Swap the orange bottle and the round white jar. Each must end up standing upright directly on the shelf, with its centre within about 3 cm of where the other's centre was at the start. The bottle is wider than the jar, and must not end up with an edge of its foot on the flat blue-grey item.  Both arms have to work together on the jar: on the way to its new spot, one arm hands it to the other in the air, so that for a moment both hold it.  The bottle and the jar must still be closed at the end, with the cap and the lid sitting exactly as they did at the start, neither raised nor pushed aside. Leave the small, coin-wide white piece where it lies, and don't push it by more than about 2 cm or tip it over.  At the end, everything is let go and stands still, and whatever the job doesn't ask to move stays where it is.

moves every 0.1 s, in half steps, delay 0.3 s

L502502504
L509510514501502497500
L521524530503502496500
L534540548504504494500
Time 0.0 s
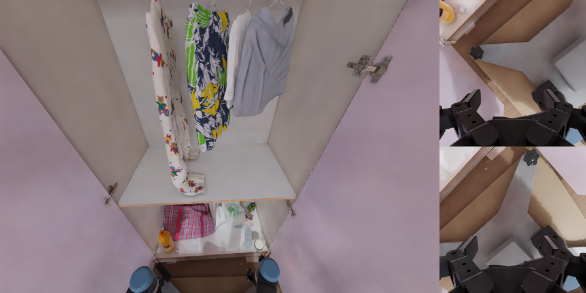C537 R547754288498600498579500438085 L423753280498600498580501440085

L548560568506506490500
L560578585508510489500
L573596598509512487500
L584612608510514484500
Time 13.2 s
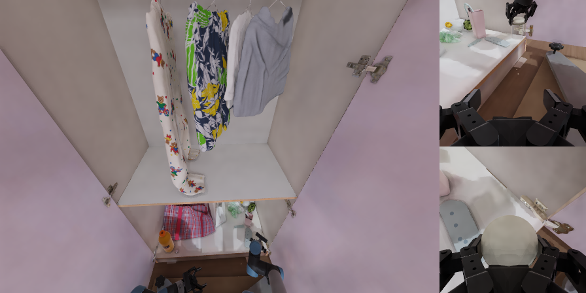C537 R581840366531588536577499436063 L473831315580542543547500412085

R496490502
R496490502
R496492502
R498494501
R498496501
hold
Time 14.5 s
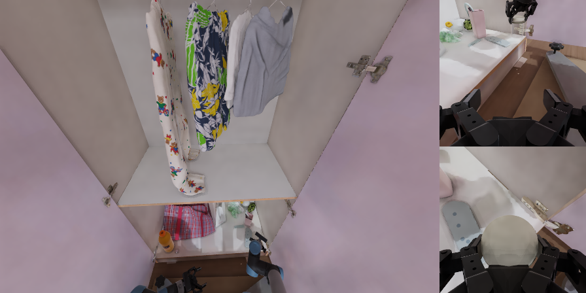C537 R580838367531588537578499437063 L473832315580543543548499412085

R417502484480444500490
R404500479478434501490
R391500474478426501490
R381498468479418503490
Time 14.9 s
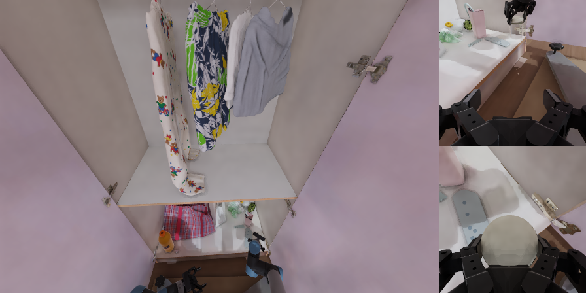C537 R574838366525590537586497450063 L473831315580543543548500412085

R372494463479410503490
R364492456480404505490
R357488450481400507490
R354486443484396508490
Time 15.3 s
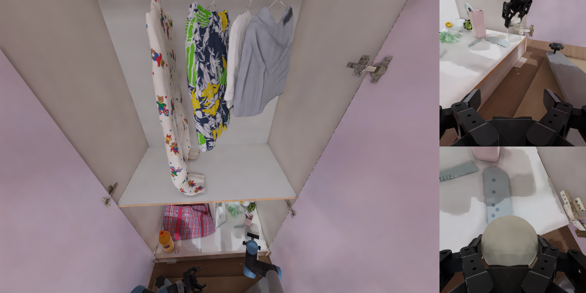C537 R561837363513593535598494479063 L473831315580543543548500412085

R351484438486394509490
R350480431489392510490
R350476427494392512490
R352474422497394512490
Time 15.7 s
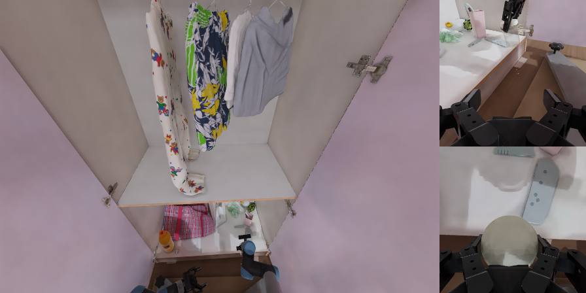C537 R544835358497596529598496522063 L473831315580543543547500412085

R355472418501396515490
R361470415501398517490
R367468415504402518490
R376466415507408519490
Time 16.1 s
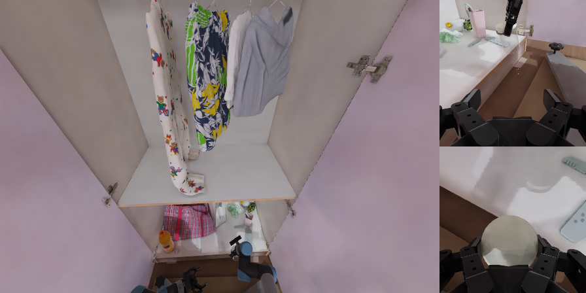C537 R526832350481596522579501562063 L473831315580543543547500412085

R384466418509414518490
R394466420509420520490
R403468426509428520490
R415470432510436517490
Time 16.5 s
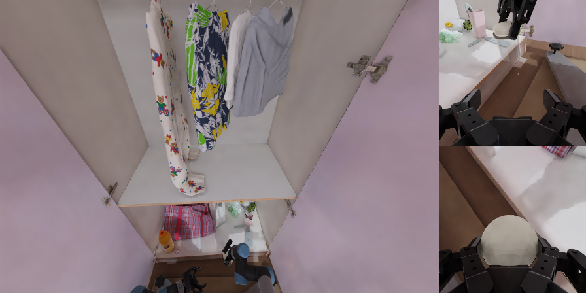C537 R511828340467593513548504588063 L473831315580543543547500412085

R427474439510444517490
R439478447509454514490
R451484457506464513490
R465490468504474509490
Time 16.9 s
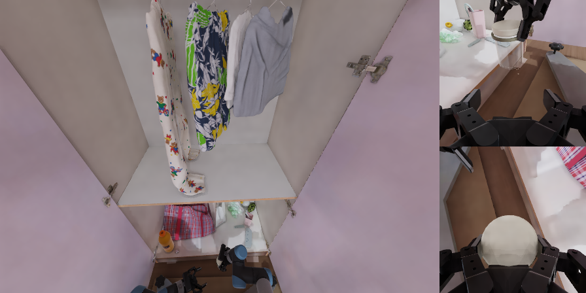C537 R499823332457590506520503598063 L473831315580543543547500412085

R476494478503484505490
R487498486502490504490
R493502490501494502490
R497504493
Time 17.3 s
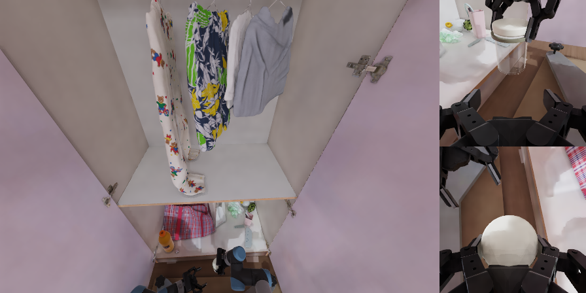C537 R494821327453588502506500600063 L473831315580543543547500412085

R497504495
R497504495
R498504496
R498504496
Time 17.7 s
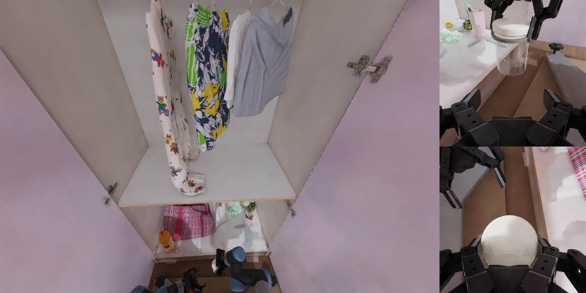C537 R493821327452588502503499600063 L473831315580543543547500412085

R498504496
R498504496
R498504496
R498504496
R499504498
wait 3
R486502493500492500490
R452502478500472500490
R408502455499444498490
R373500432500422500490
R359500421500412500490
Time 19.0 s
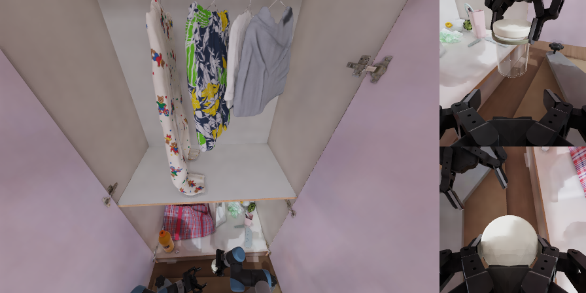C537 R492821325452588501501500600063 L473831315580543543547500412085

R376498426500420500490
R412498444500442500490
R446498466500464500490
R472500482500482500490
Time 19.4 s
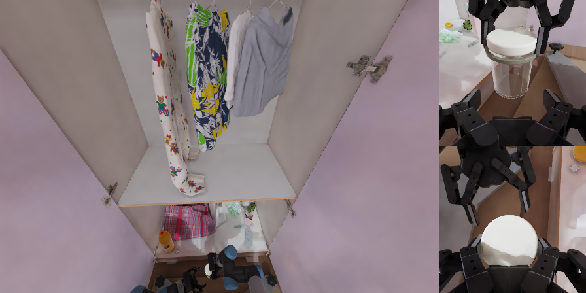C537 R477821317454588486470500595063 L473831315580543543547500412085

R487500495500492500490
R496500500
hold
hold
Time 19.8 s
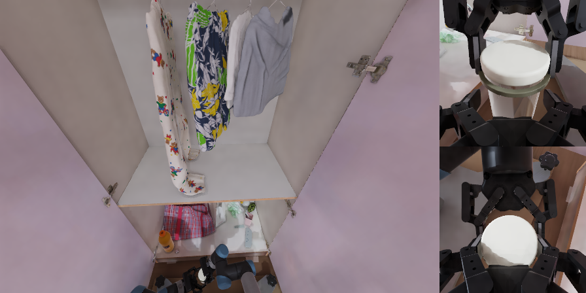C537 R471821313456587479456500590063 L473831315580543543547500412085

hold
R500498504
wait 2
L500500500500500500460
L500500500500500500460
L500500500500500500460
hold
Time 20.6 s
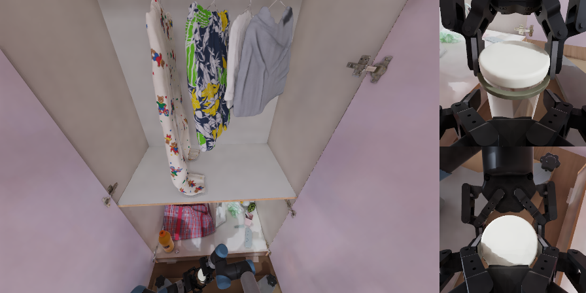C537 R470821313457587479456500590063 L473831315580543543547500412085

L500500500500500500460
L500500500500500500460
L500500500500500500460
L500500500500500500460
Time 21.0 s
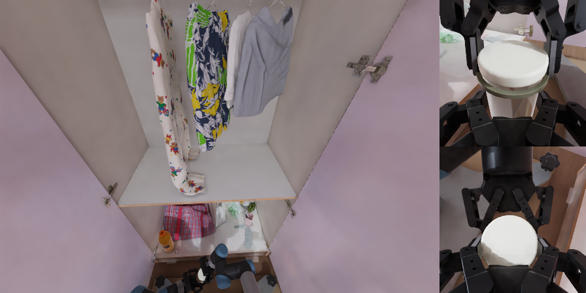C537 R470821313457588479456500590063 L473831315580542543547500412061

R499500498500500500521
R499500498500500500521
R499500498500500500521
R499500498500500500521
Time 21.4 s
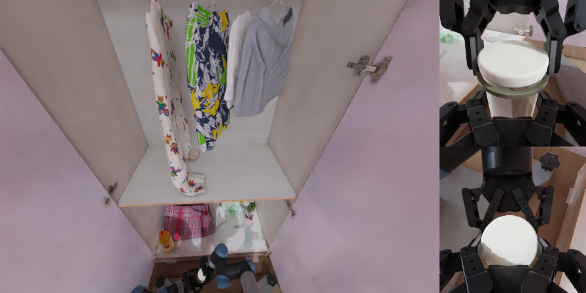C537 R470821313457588479456500590063 L473831315580542543547500412061

R505490502500500500520
R509478505500500500505
R514468507
R519460511
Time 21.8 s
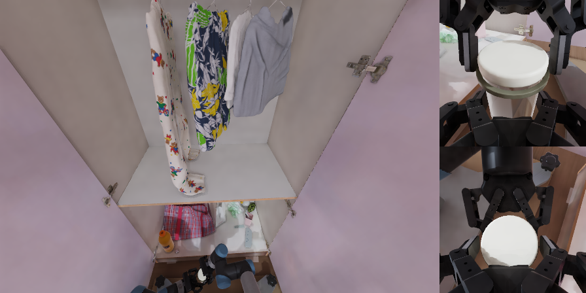C537 R470821313457588479456500590084 L473831315580542543547500412061

R521456512
R522454514
R524452513
R524452513
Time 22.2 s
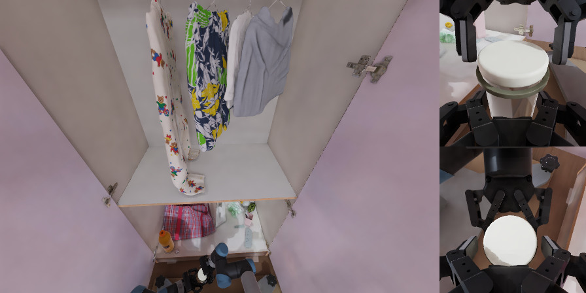C537 R471818314457587478455500590085 L473831315580542543547500412061

R521460512
R516470510
R511480508
R507488506
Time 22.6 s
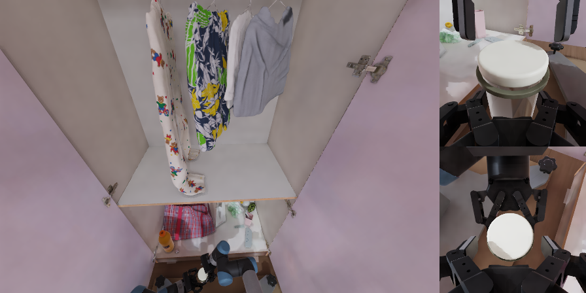C537 R474813315457587478455501589085 L473831315580542543547500412061

R506492504
R506494504
R506494504
R506494504
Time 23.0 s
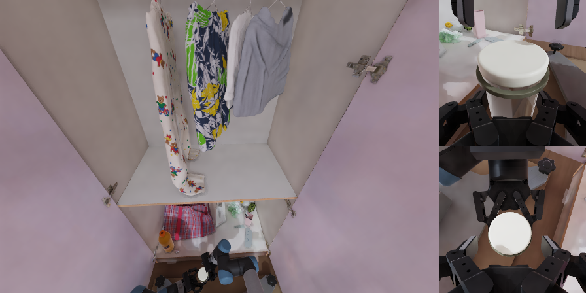C537 R474811315457587478455501589085 L473831315580542543547500412061

R504496505
R504496503
hold
hold
hold
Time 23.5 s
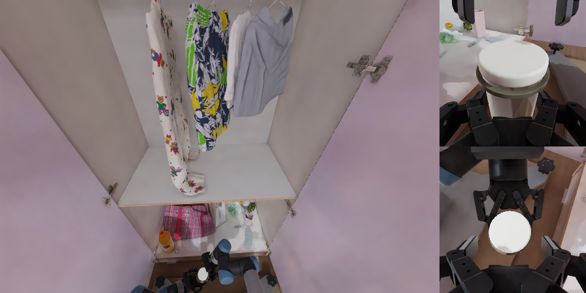C537 R475810316457588478456500590085 L473831315580542543547500412061

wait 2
R495500504
R488496517500504500500
R476490533501510497500
R458482555502516495500
R439476577502524495500
R418468598504530494500
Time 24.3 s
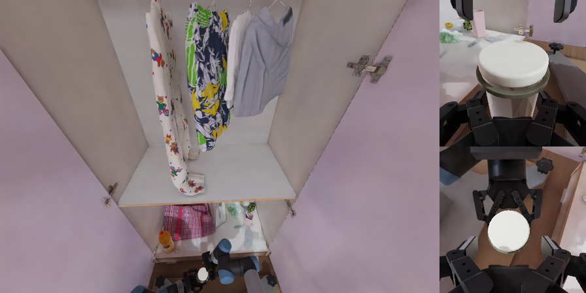C537 R475810317457588479456500590085 L473831315580542543547500412061

R399462614505536496500
R380454625505542496500
R360450630505546497500
R343446632505550502500
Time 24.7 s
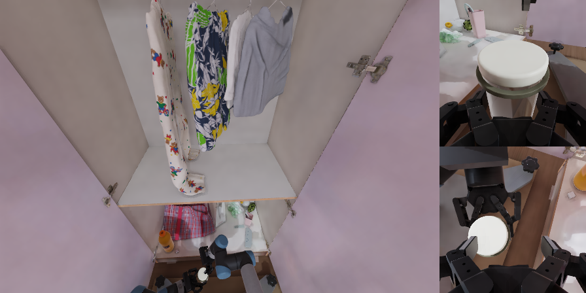C537 R468806327457589485466499594085 L473831315580542543547500412061

R329444630504552505500
R317442622504554509500
R310442612503554512500
R305442599501552515500
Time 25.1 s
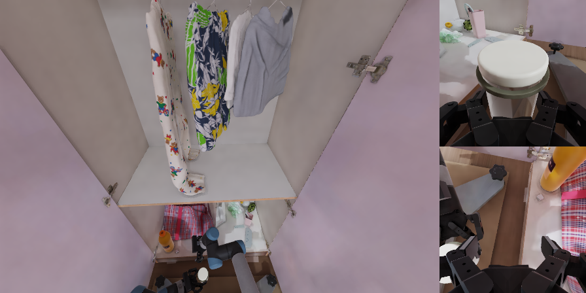C537 R451799343456590496485497599085 L473831315580542543547500412061

R308446584500550518500
R313448568499546521500
R323454555497542521500
R338460541497538521500
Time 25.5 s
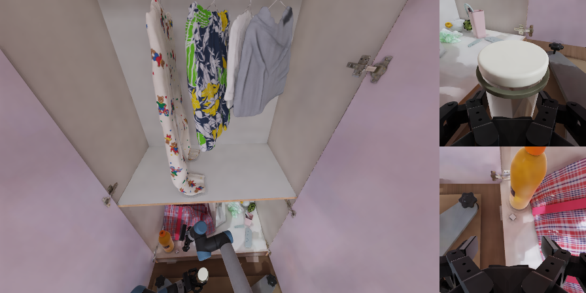C537 R429791357452587508508495600085 L473831315580542543547500412061

R359468529496532520500
R385476519497526517500
R415486512497518512500
R443494505497512508500
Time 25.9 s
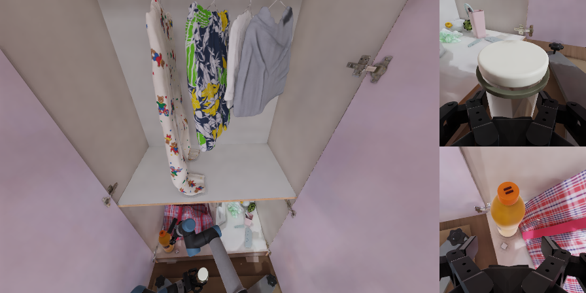C537 R409784364446583517526497597085 L473831315580542543547500412061

R465500501498506505500
R479506499
R486508498
R490510498
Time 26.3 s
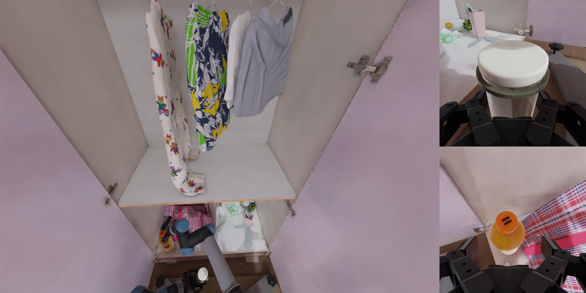C537 R400782365444580520533500594085 L473831315580542543547500412061

R492510497
R492510497
R492510497
R492510497
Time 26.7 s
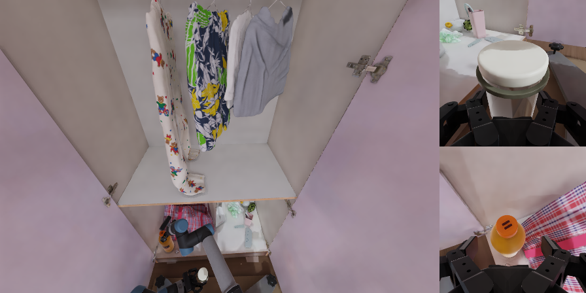C537 R400781365443580520534500594085 L473831315580542543547500412061

R492510497
R492510497
R494508496
R495506498
R496504497
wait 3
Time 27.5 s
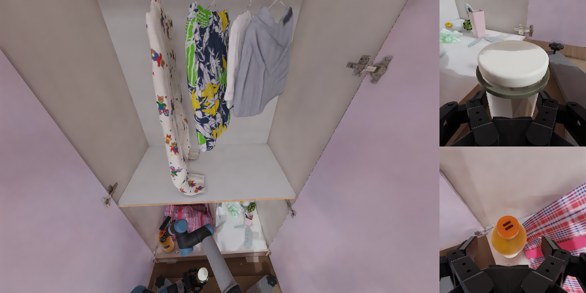C537 R399782365443580520533500594085 L473831315580542543547500412061

hold
R481526507
R441578517
R423602519
R431590517
R451566512
R472538507
R486518504
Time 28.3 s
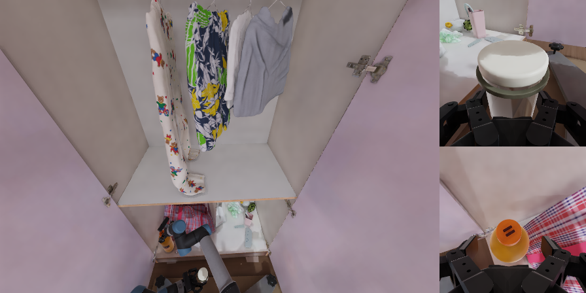C537 R392791367443580520533500594085 L473831315580542543547500412061

R495508503
R499502503
R501500502
R501500502
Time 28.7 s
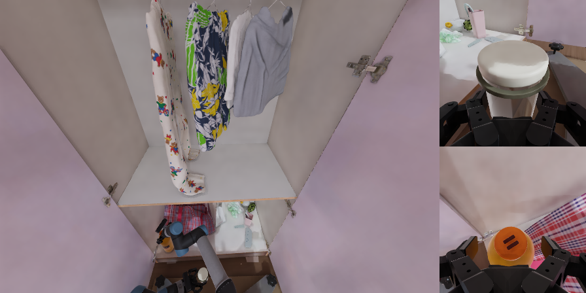C537 R389795367443580520533501594085 L473831315580542543547500412061

hold
R501500502502500499460
R501500502502500499460
R501500502500500500460
hold
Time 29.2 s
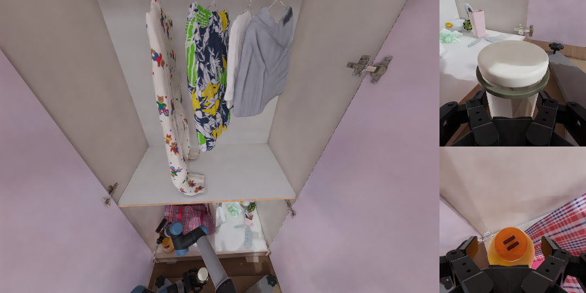C537 R389796367443580520533500594085 L473831315580542543547500412061

R500500500500500500460
R500500500500500500460
R500500500500500500460
R500500500500500500460
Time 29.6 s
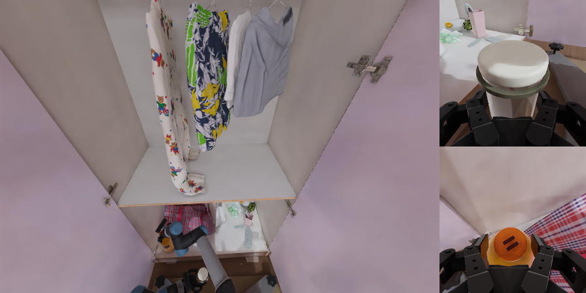C537 R389796367443580520533500594045 L473831315580542543547500412061

R500500500499500498462
R500500500499500498462
R509468472500500500462
R528398405
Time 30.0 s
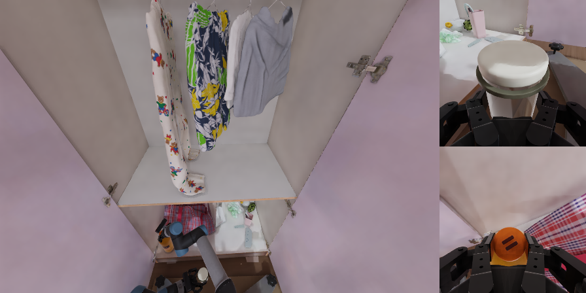C537 R388795367443580520533500594038 L473831315580542543547500412061

R551338337
R548344349
R551350350
R536392394
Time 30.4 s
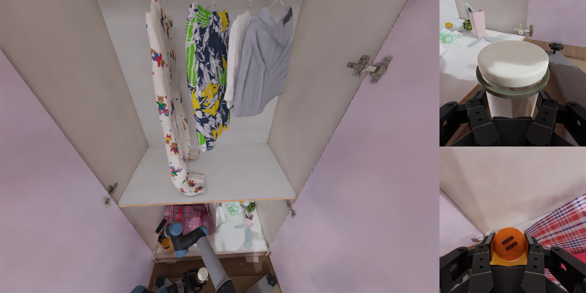C537 R390791362444580519533501594038 L473831315580542543547500412061

R525426431
R514452460
R509468478
R506476488
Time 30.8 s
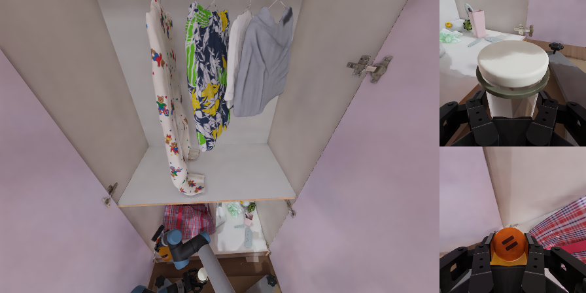C537 R395776346444580519533501594038 L473831315580542543547500412061

R504480494
R502486499
R502488499
R501490502
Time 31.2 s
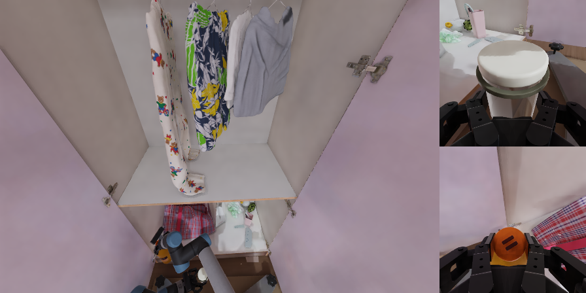C537 R396773343443580519533501594038 L473831315580542543547500412061

R501490502
R501490502
R501490502
R501490502
R501490502
R501492502
R501492502
R501494502
R501496502
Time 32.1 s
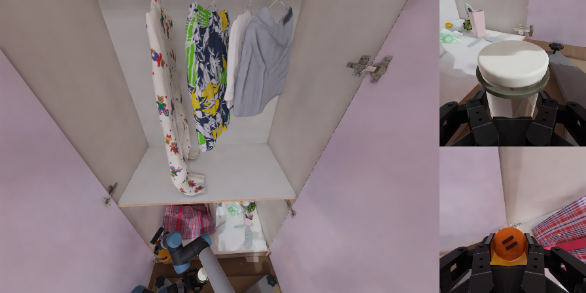C537 R396773343443580520533500594038 L473831315580542543547500412061

hold
hold
R517502516499506498490
R563510554498522496490
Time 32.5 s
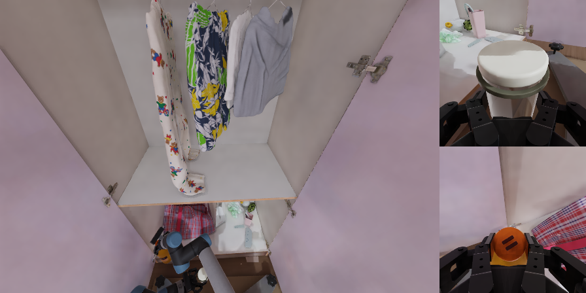C537 R396772343443580520533500594038 L473831315580542543547500412061

R640520609497546495490
R734534664494574492490
R712532643495566494490
R791542670494588492490
R727534625496568495490
R814542641495594494490
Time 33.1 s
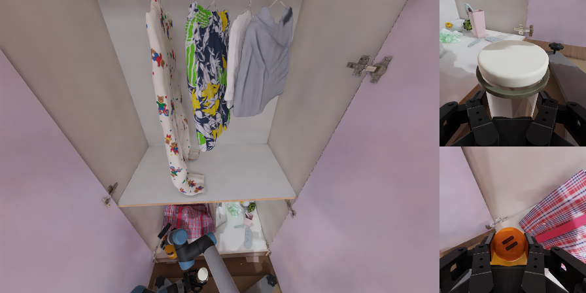C537 R414774356450581529551500586038 L473831315580542543547500412061

R748534604496574495490
R690526574496556497490
R773534581496578497490
R716528559499562498490
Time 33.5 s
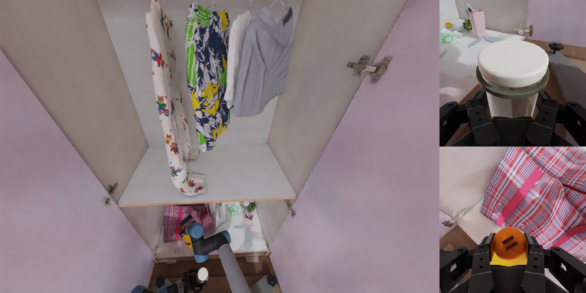C537 R446778373464583542577500564038 L473831315580542543547500412061

R834540566499594498490
R770532547499576498490
R707526531499558498490
R784532516501580497490
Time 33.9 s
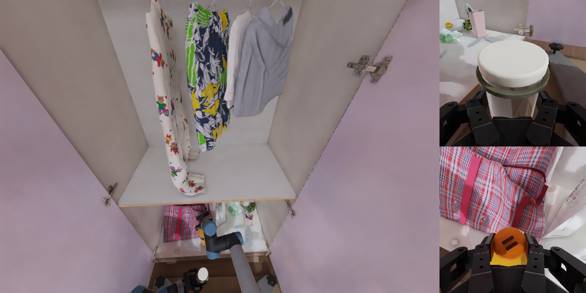C537 R474781382478584550591500540038 L473831315580542543547500412061

R723526508502564499490
R821532487504592498490
R758526484504574498490
R820532457505594497490
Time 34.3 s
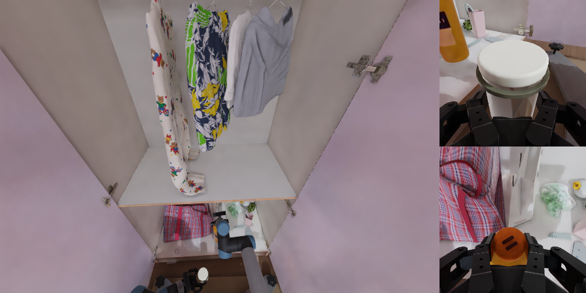C537 R505784386495584554599499511038 L473831315580542543547500412061

R744526460504572498490
R782528433506586499490
R710522443506564499490
R729522423508572498490
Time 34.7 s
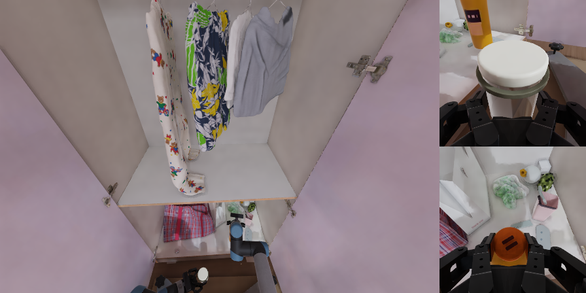C537 R539787384514583554597499476038 L473831315580542543547500412061

R715520416507568497490
R682518423507560497490
R632514442504544498490
R581512462502528499490
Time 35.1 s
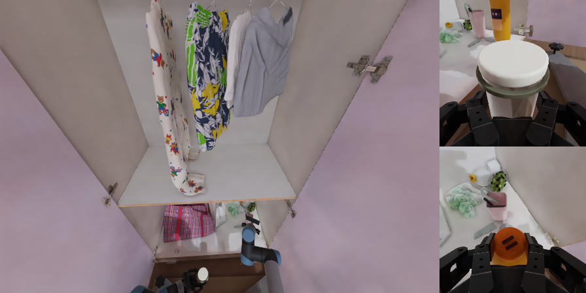C537 R567789377530581550586500449038 L473831315580542543547500412061

R545510479502514499490
R523508487500508500490
R512506492
R506506495
